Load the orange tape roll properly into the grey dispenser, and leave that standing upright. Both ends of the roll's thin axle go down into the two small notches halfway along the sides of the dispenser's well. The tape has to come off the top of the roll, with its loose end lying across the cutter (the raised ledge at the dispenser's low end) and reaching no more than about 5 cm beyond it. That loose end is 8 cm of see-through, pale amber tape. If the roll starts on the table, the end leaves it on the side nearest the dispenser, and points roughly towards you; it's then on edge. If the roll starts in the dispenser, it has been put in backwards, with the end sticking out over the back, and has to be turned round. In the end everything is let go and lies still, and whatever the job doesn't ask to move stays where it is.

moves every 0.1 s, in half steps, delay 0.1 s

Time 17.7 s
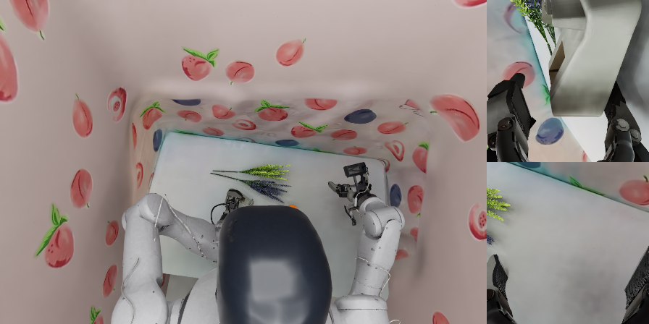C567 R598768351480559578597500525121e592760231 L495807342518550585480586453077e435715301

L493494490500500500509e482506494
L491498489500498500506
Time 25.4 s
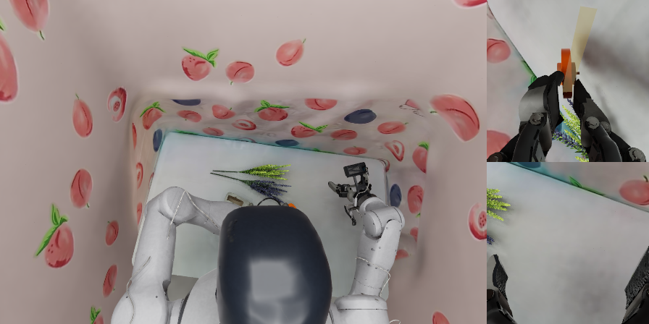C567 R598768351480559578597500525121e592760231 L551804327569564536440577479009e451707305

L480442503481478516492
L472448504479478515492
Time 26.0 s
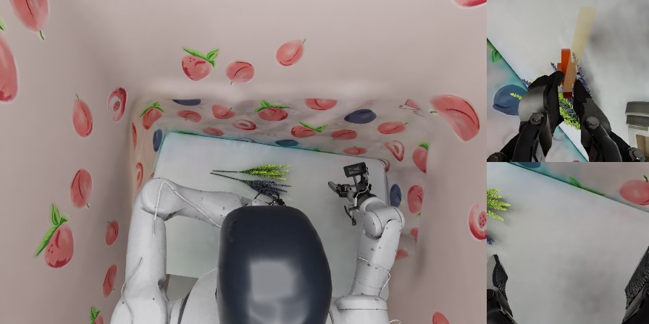C567 R598768351480559578597500525121e592760231 L540792328545583532436556447009e444697307

L433486518482478514492
L456490513489486509492
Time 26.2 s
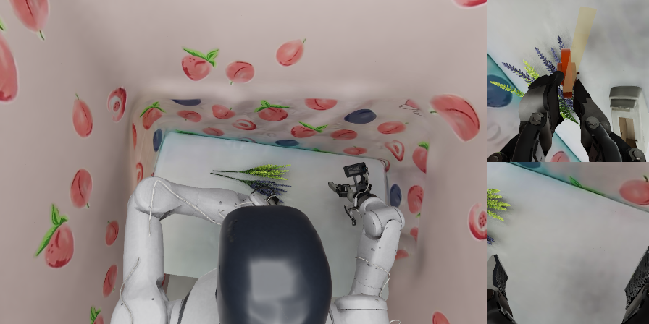C567 R598768351480559578597500525121e592760231 L533791329537588529437547438009e442695307

L458492514489486509492
L439494513482482514492
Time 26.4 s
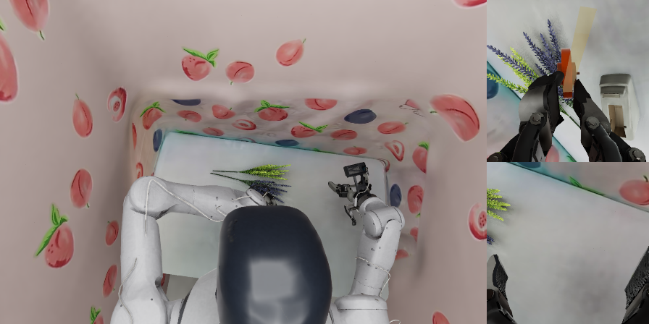C567 R598768351480559578597500525121e592760231 L528791330533591527439542433009e439694307

L454492519490486510492
L456490520490484510492e481502496
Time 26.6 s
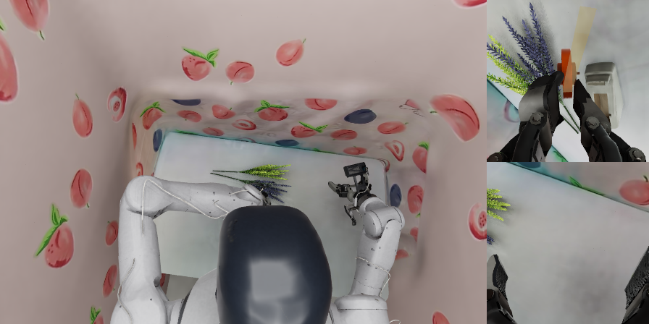C567 R598768351480559578597500525121e592760231 L522791331527594523441535427009e437693307

L439494513482480514492e476502495
L457496515489484509492
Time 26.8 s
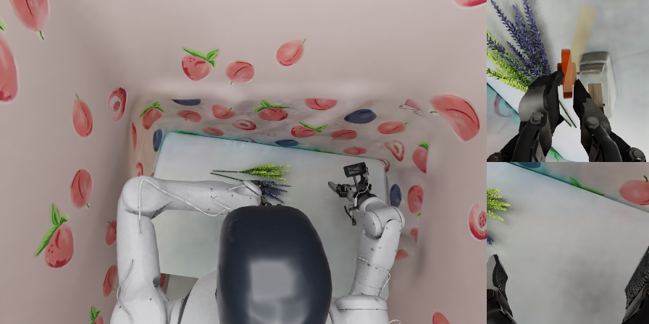C567 R598768351480559578597500525121e592760231 L517790332521596519444528422009e436692306

L462498515487486511492
L453496513482480514492
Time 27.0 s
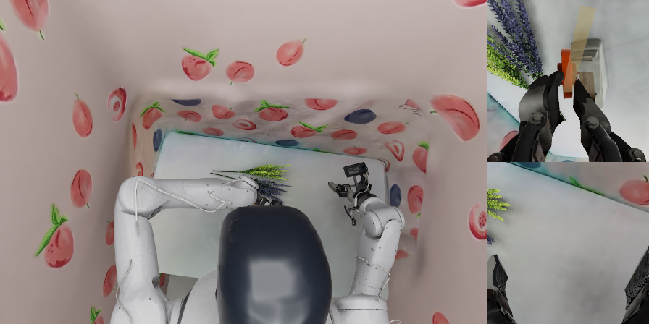C567 R598768351480559578597500525121e592760231 L513790333516597515447522418009e434692306

L451498524486482512492
L457504518491488509492
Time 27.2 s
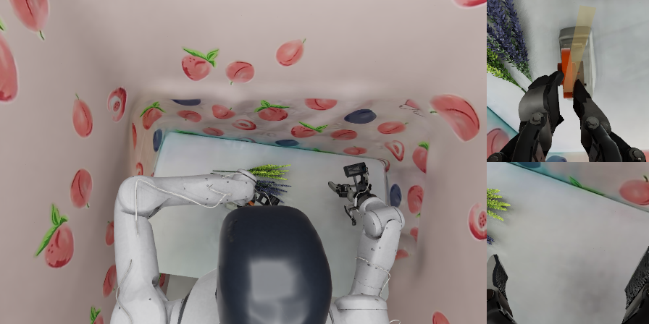C567 R598768351480559578597500525121e592760231 L508790334510599510452514413009e434691306

L459506515493490507492
L476504510496496505492
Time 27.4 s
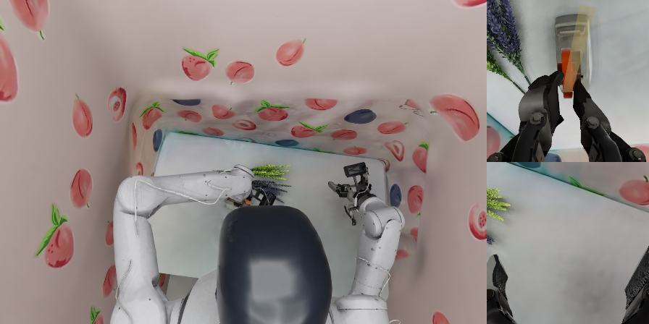C567 R598768351480559578597500525121e592760231 L504791335507600507455509411009e434691306

L481504513498496503492
L480504510495494504492
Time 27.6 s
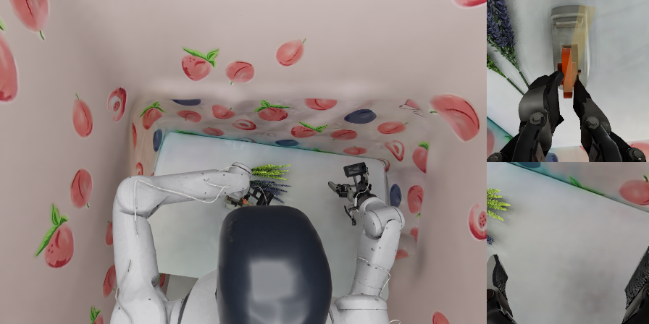C567 R598768351480559578597500525121e592760231 L501791336505600506456507410009e434691306

L480506510495492504492
L483506507498494503492
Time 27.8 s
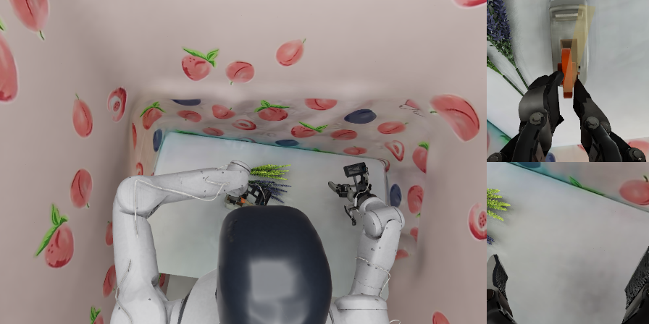C567 R598768351480559578597500525121e592760231 L499792337504600504459505409009e434691306

L485506504498496503492
L488506503495496504492
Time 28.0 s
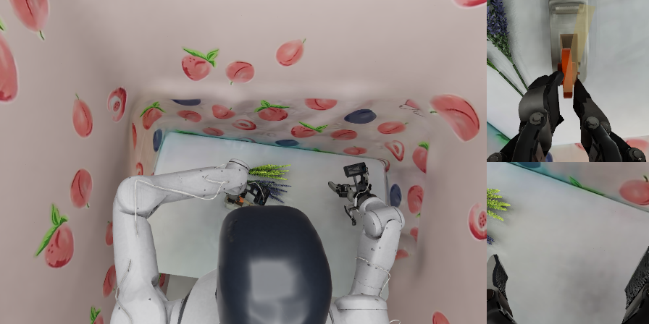C567 R598768351480559578597500525121e592760231 L498792338503600503460504408009e434691306

L486506505495496504492
L489506505
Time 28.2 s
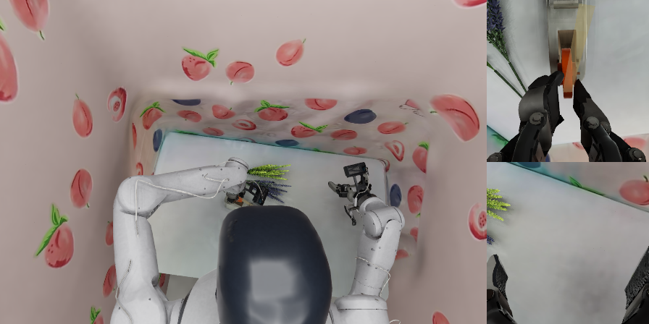C567 R598768351480559578597500525121e592760231 L497792338502600501461502408009e434692306

L492504501
L494502501
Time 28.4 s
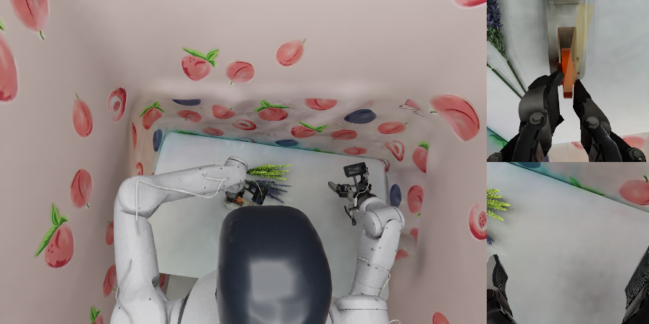C567 R598768351480559578597500525121e592760231 L496793339501600501462501408009e434692306

hold
hold
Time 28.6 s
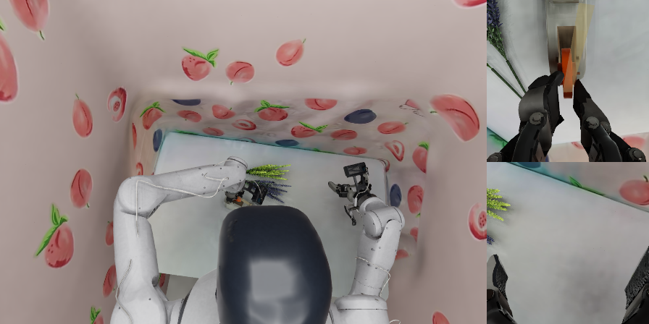C567 R598768351480559578597500525121e592760231 L495793339501600501462501408009e434692306

hold
L500506500497498500492
L500512500496500502492
L503510500
